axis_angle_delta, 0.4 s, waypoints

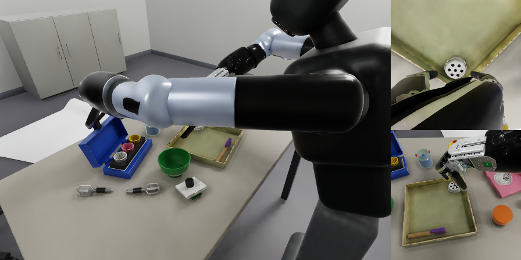R 395 -9 39, 0 0 -100, 66 75 0, 56, tips 1 8 146, -9 80 135, -10 40 76, -28 43 76, -45 48 72. L 558 290 125, 40 16 -90, 38 -92 1, 18, tips -21 24 138, -11 60 125, 0 49 79, 16 48 69, 34 54 70. Camera -32 591 496, 49 -67 -56, -81 -59 0

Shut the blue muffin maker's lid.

right position: 0.0 0.0 0.0; rotation: 0.78 0.18 0.60 0.3; gripper: 6.2; thumb: 0.0 0.1 0.0; index: 0.0 0.0 0.0; ring: 0.0 0.0 0.0
left position: -2.2 -1.0 0.8; rotation: 0.38 -0.93 -0.03 11.4; gripper: 1.5
